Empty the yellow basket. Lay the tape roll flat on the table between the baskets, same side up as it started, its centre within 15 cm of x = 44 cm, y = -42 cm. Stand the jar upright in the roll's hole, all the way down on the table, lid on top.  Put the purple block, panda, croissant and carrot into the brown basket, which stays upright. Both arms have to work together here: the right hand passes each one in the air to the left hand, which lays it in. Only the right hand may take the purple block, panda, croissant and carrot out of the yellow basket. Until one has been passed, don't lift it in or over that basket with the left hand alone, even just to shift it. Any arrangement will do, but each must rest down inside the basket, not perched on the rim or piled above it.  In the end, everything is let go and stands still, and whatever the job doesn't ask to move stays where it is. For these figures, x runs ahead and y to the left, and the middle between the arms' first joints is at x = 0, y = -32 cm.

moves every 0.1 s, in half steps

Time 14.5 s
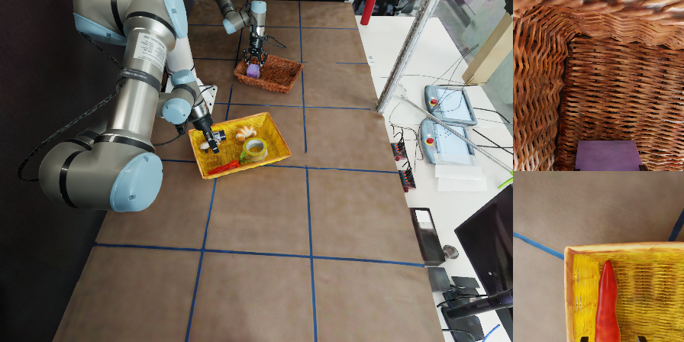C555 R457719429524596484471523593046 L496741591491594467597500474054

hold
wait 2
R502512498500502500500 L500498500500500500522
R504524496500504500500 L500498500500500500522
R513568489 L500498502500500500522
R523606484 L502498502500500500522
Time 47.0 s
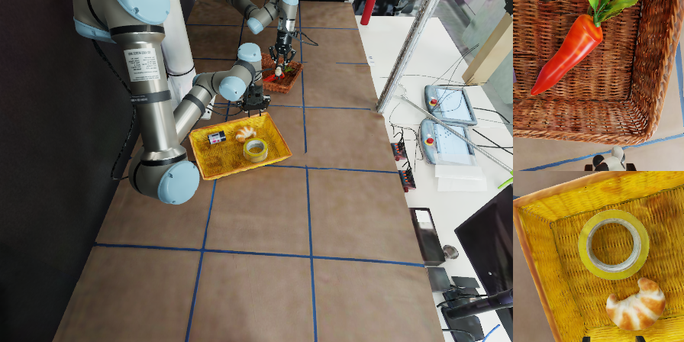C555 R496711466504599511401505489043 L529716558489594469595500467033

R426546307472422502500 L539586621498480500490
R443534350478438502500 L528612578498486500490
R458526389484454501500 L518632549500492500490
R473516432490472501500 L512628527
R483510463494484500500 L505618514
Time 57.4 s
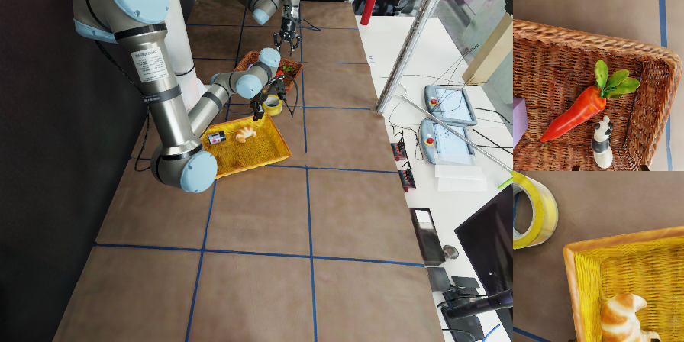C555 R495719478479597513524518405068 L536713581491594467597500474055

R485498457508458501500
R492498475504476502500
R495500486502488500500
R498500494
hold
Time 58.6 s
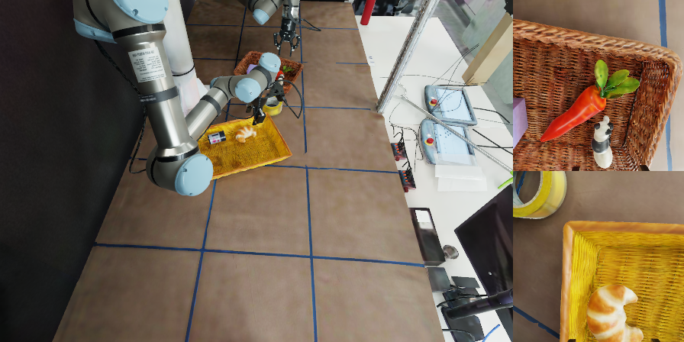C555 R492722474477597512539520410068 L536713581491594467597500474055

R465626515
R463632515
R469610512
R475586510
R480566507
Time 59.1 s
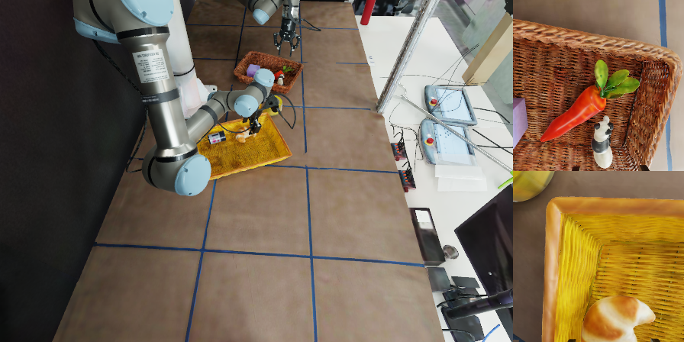C555 R488739476477597511541520411068 L536713581491594467597500474055

R484554507
R486546507
R488540505
R490530505
R492522503
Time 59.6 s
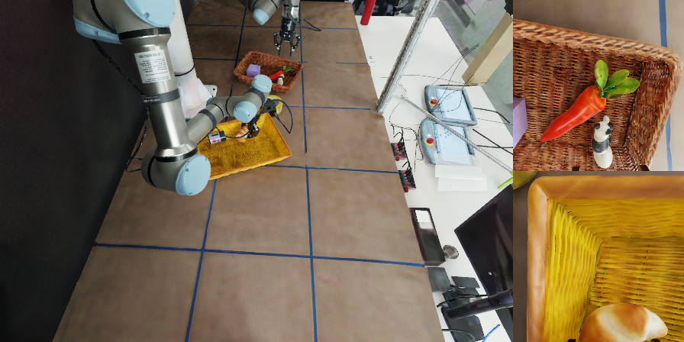C555 R486746477477597511541520411068 L536713581491594467597500474055

R494514502
R496510502
R498506502500502502460
R498504502500500502460
R500502502500500502460
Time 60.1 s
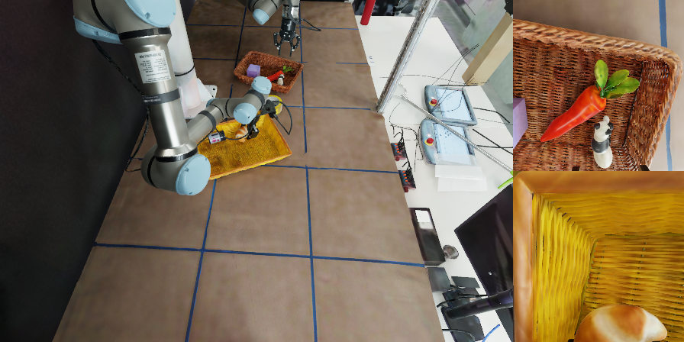C555 R486747477476596511541520411060 L536713581491594467597500474055

hold
R500498502500500500460
R500498500500500500460
R502498498500500498460
R502498498500500498460
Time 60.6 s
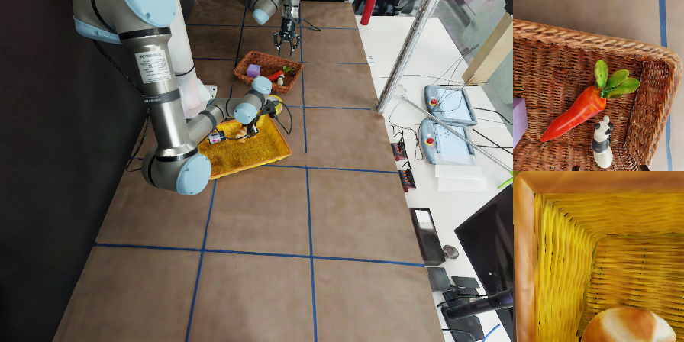C555 R485747477476596511541521411049 L536713581491594467597500474055

R502488498 L495496492500496500532
R500480498 L493492484500492500532
R500440498 L474476450500476502532
R500402498 L456462417500460504532
R502368502500504502490 L437444378500442506524
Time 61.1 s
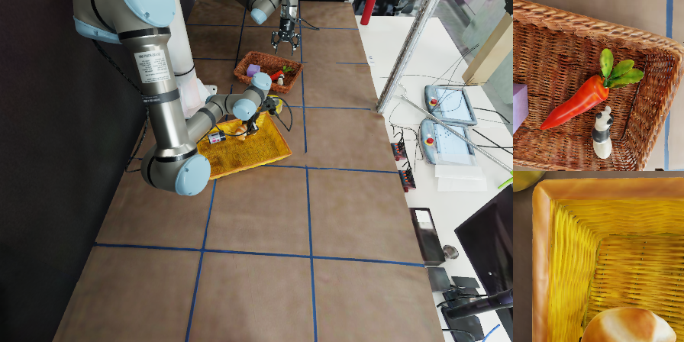C555 R486743477477597511541520411049 L534711577493594467598500480079

R502348504500506502490 L423430349501430508508
R518364523500526504490 L411420332501420508500
R533386540498544506490 L407414322501416508500
R555414564499570510490 L402412317499412508500
R570436583497590512490 L402410315499410508500
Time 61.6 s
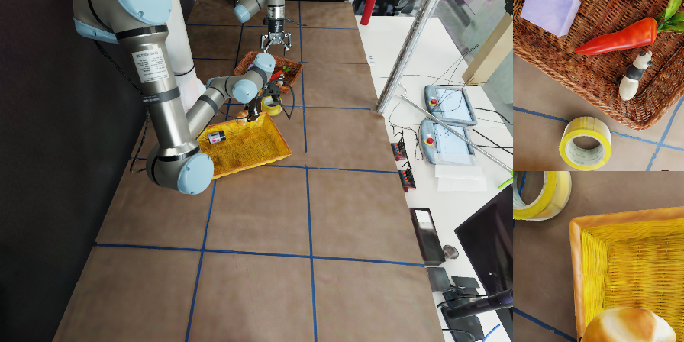C555 R489722481476596515525521405049 L521699551504594467597504523087

R583450596497604514490 L407414324499416508500
R592458604497612516490 L412420334499420508500
R594462609497616516490 L430436373500438506500
R596462611497618516490 L447452406500454504500
R598462611497620516490 L466470442500472504500
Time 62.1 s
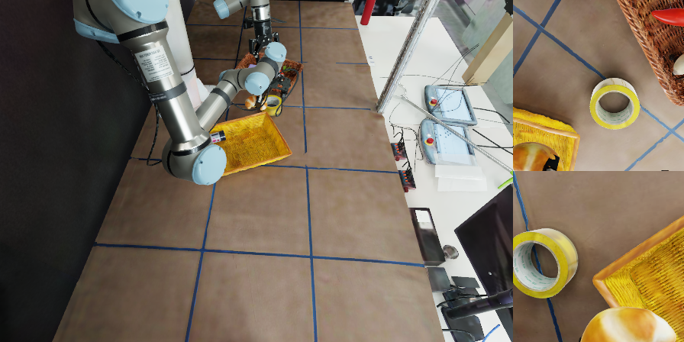C555 R501716495480595525474519405049 L510689530512594470583507556087

R598464611497620518490 L480482467500484502500
R594466603497614516490 L489492483500492502500
R589468598497608516490 L493496490
R570474577497584512490 L498498496
R552480556499562508490 L498500498
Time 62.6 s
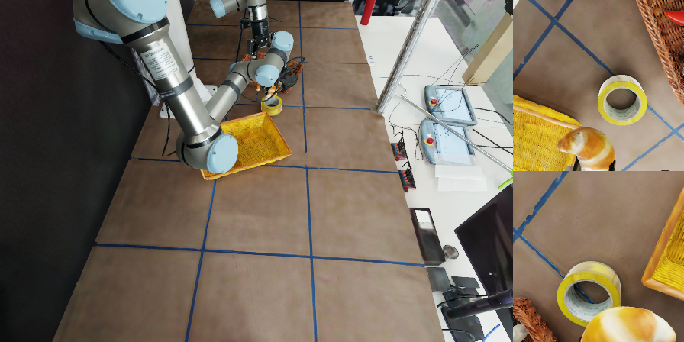C555 R516711512490594532422513439049 L508686526513595470579508561087

R533488536498538506490
R520494521500522502490
R511496511500512502490
R506498506
R502500504
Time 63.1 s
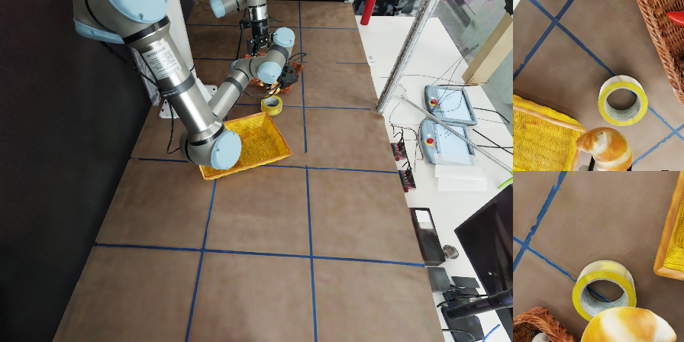C555 R519710515493594533414511450049 L507687525513595471579508561087

hold
hold
hold
hold
hold
L500518500492500499500
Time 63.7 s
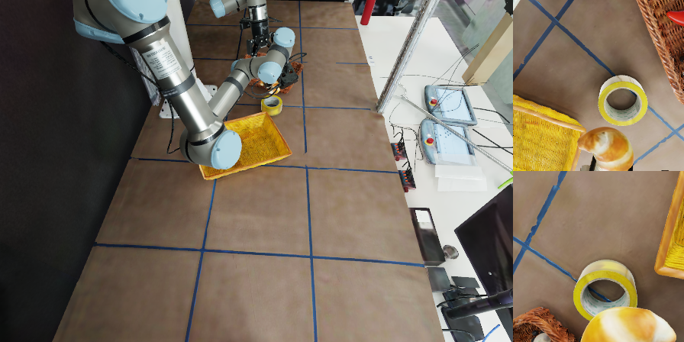C555 R519710515493594533414511451049 L507687525513595470579508561087

L498534498486500497500
L503578482486500497500
L510616467488500499500
L515636455492500499500
L518646449
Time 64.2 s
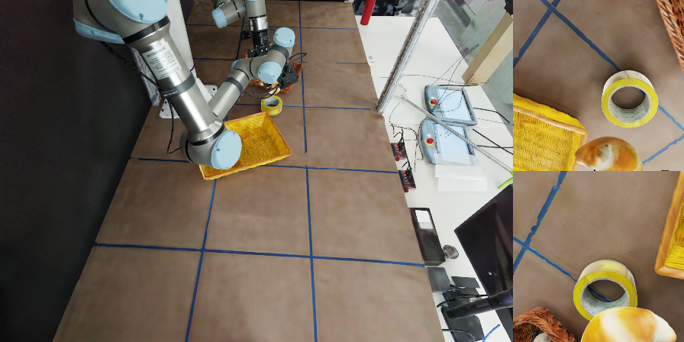C555 R519710515493594533414511450049 L508699522514592465579511560087

L515618459
L512586469
L507550481500500500460
L503524488500500500460
L502510494500500500460
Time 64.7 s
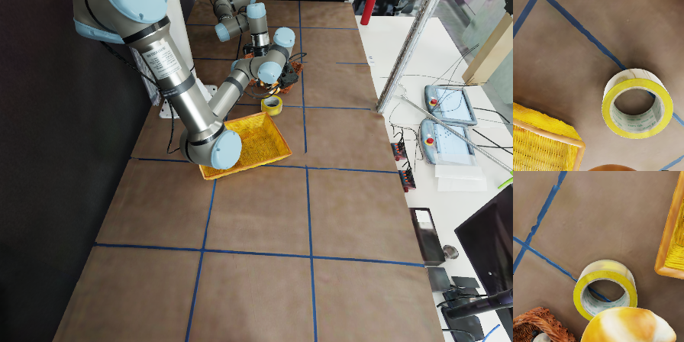C555 R519710515493594533414511450048 L510711518514592464579511560083

L500502496
L500500498500500500460
L500498498500500500460
L500498498500500500460
L500498498500500500460
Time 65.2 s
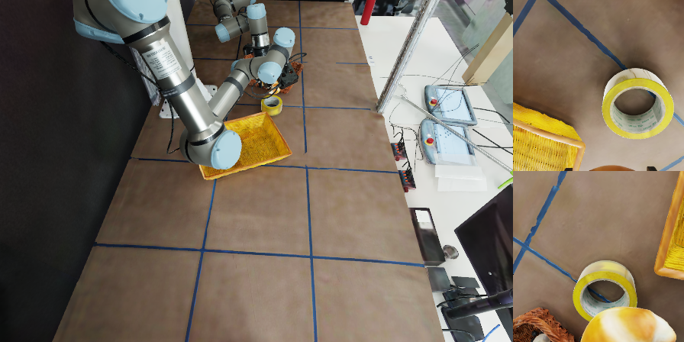C555 R519710515493594533414511450048 L510711518514592464579511560067

R500498500500500500524
R500498500500500500524
R500496500500500500524
R500496500500498500524
R502484496500500500519
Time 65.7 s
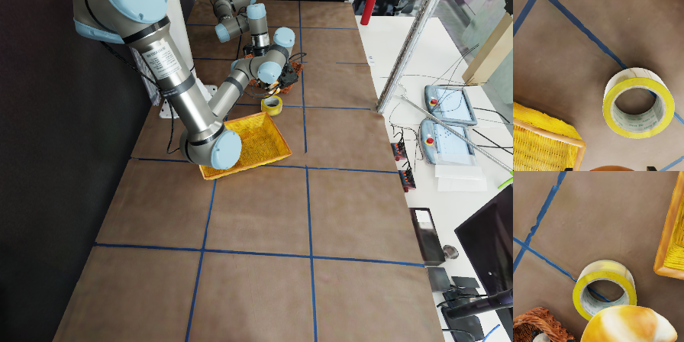C555 R519710515493594533414511450071 L510711517514592464579511560067

R503474492
R507448481
R508424471500498500500
R491438461504486500500 L499500512500496500490
R474460450506472502500 L500502522500492500490
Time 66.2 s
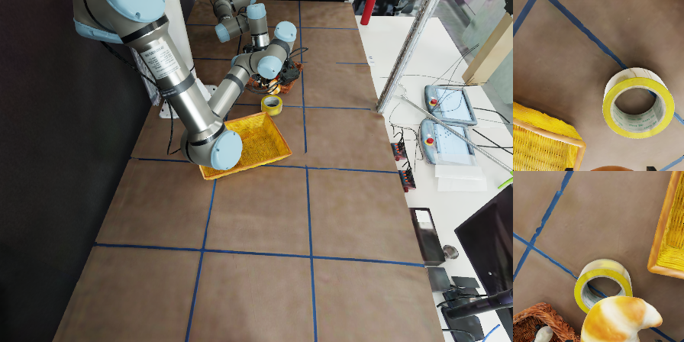C555 R519702512492594533415511449072 L510711518514592464579511561067

R440496426510446503490 L501508568502474496490
R413526404514422505490 L502514610502460494490
R389546388519402507490 L504520658503442492490
R374558375523390508490 L504524694503430490490
R368564369525384510500 L504526718505420488490
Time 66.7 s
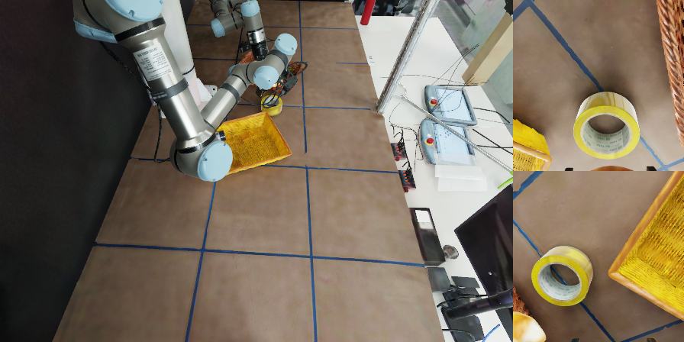C555 R505706498475591533442514420062 L511714535525592470564508577067

R364566364525382510500 L505528730505416488490
R361566362527380510500 L505528736505414486490
R359568362527380510500 L506528740505414486490
R364564370525384510500 L506528740505414486490
R372562375523390510500 L504530738505414486490
